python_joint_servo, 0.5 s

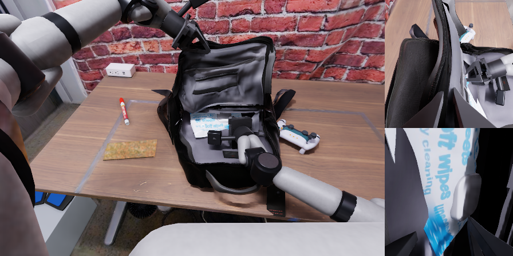R joints -7 41 -48 -121 -64 43 -17, 553 -82 72, 92 14 -38, 37 6 93, 43. L joints -67 33 -44 -74 35 16 -74, 605 21 320, -2 -81 -59, -100 5 -3, 10. Torso joints 693. Base. Camera 64 61 548, 70 0 -71, 0 -100 0
right.servo_j([-0.114, 0.715, -0.835, -2.119, -1.125, 0.754, -0.298])
right.gripper.move(0.043)
left.servo_j([-1.164, 0.568, -0.766, -1.289, 0.611, 0.285, -1.288])
left.gripper.move(0.010)
torso.move(0.693)
base.move(0.000, 0.000, 0.000)

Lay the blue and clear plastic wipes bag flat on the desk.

right.servo_j([-0.130, 0.680, -0.820, -2.075, -1.120, 0.730, -0.296])
right.gripper.move(0.044)
left.gripper.move(0.007)
